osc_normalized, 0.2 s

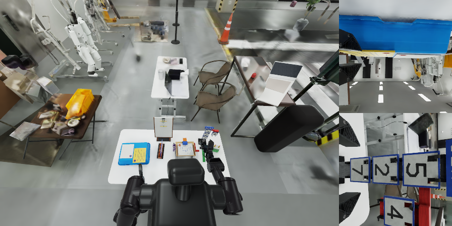R 567 -323 165, 92 -9 -39, -9 -100 0, 80. L 317 326 97, 97 21 -7, 7 1 100, 23. Camera -81 67 1420, 62 -1 -79, 1 -100 2

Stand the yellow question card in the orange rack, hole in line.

[0.000, 0.000, 0.000, 0.000, 0.000, 0.000, -0.56, 0.004, 0.001, -0.037, 0.007, -0.032, -0.003, 0.53]
